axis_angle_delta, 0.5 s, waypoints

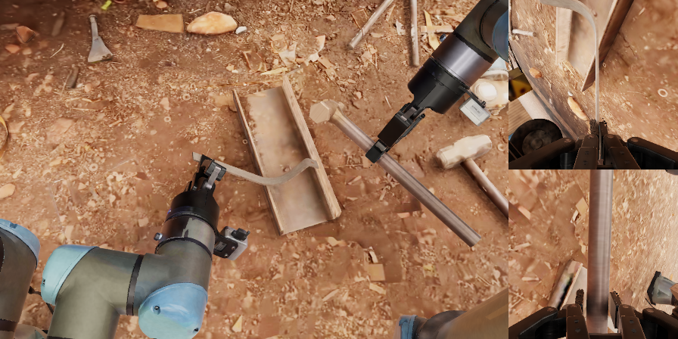R 358 -208 156, -47 54 -70, -54 45 71, 31. L 335 83 144, 86 -2 -51, -42 55 -73, 3. Camera 14 -23 867, 40 3 -92, 3 -100 -2

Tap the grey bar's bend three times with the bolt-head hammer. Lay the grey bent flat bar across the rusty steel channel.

right position: -1.1 2.1 0.0; rotation: 0.41 0.71 0.57 15.6; gripper: 0.0
left position: -0.2 -2.3 -2.1; rotation: -0.06 -0.94 0.33 10.5; gripper: 0.0
